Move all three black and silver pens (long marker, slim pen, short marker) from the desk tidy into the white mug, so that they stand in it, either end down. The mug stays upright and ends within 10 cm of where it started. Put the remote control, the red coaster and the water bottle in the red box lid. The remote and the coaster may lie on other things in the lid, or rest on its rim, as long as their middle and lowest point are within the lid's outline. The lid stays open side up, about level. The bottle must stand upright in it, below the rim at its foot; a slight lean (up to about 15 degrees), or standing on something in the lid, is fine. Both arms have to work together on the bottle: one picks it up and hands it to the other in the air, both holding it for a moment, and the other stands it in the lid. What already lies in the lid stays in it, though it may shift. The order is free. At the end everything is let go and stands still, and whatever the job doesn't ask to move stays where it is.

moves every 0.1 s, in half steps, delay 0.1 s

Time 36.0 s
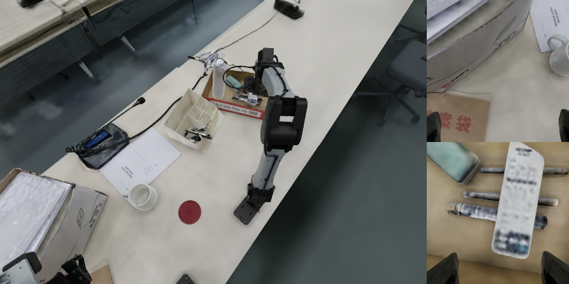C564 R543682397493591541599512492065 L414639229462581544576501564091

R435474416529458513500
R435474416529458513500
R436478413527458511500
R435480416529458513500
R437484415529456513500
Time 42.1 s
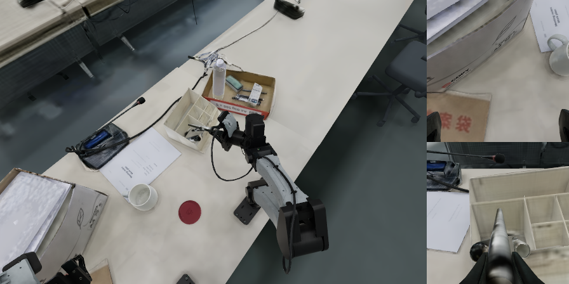C564 R499665338418535544549506587018 L414639229462581544576501564091

R465434446510482484490
R453466440508480478490
R451478444507486474490
R452482449507488474490
R455484452507492474490
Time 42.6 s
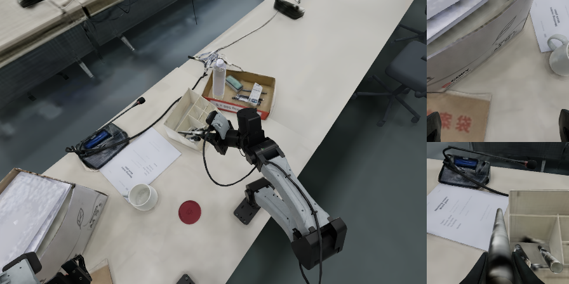C564 R491656324416545531536501593018 L414639229462581544576501564091

R456488456504496473490
R455492459500498472490
R455494459497498471490
R454492460498500473490
R453490459500498474490
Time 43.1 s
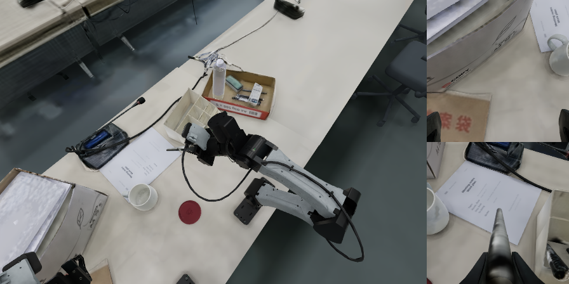C564 R478654308425563519521497598018 L414639229462581544576501564091

R453490459498498476490
R451488457498498476490
R449488454498496476490
R446486451498496478490
R445486450496494480490
